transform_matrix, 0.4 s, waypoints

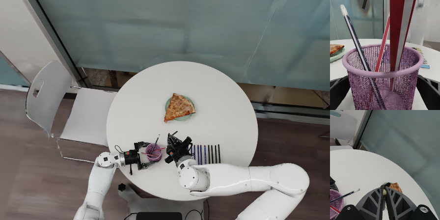R 422 -27 298, 83 36 -42, 54 -67 50, 6. L 416 63 53, 23 -96 -15, -97 -23 0, 86. Camera 43 -29 1296, 46 2 -89, 1 -100 -2
right matrix: 0.096 0.544 0.833 0.422 0.647 -0.670 0.363 -0.027 0.757 0.504 -0.416 0.298; gripper: 0.006
left matrix: 0.039 -0.973 0.226 0.416 -0.146 -0.230 -0.962 0.063 0.989 0.005 -0.151 0.053; gripper: 0.086

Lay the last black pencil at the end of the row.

right matrix: 0.187 0.297 0.936 0.428 0.375 -0.903 0.212 -0.174 0.908 0.312 -0.280 0.232; gripper: 0.000
left matrix: 0.040 -0.973 0.226 0.416 -0.148 -0.230 -0.962 0.064 0.988 0.005 -0.153 0.053; gripper: 0.046
